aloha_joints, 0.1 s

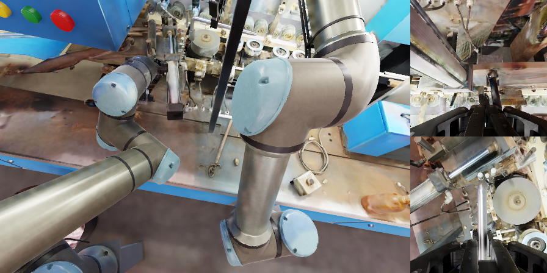R joints 86 -58 39 -64 -86 -238, 670 -193 389, -11 8 -99, 82 -56 -14, 15. L joints 41 -86 123 -187 -60 -17, 587 29 325, 86 -23 -46, 26 97 0, 0. Camera 70 1 768, 42 -18 -89, -19 -98 10
[0.710, -1.494, 2.153, -3.256, -1.054, -0.288, 0.00, 1.509, -1.016, 0.685, -1.125, -1.502, -4.159, 0.17]

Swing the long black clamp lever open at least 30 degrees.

[0.739, -1.497, 2.163, -3.273, -1.078, -0.271, 0.00, 1.509, -1.016, 0.685, -1.125, -1.502, -4.159, 0.00]
